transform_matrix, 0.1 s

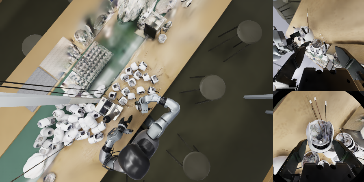R 164 -208 70, 10 33 -94, 69 66 30, 69. L 175 -62 110, 10 -68 -73, 43 69 -58, 82. Camera 202 -209 997, 5 -7 -100, -79 -61 0
right matrix: -0.718 0.689 0.102 0.164 0.678 0.658 0.327 -0.208 0.158 0.304 -0.939 0.070; gripper: 0.069
left matrix: -0.898 0.429 0.096 0.175 0.256 0.689 -0.678 -0.062 -0.357 -0.584 -0.729 0.110; gripper: 0.082

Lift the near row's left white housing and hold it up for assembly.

right matrix: -0.446 0.884 0.139 0.165 0.792 0.318 0.520 -0.185 0.416 0.342 -0.843 0.067; gripper: 0.028
left matrix: -0.595 0.801 0.063 0.161 0.585 0.486 -0.650 -0.077 -0.551 -0.350 -0.757 0.109
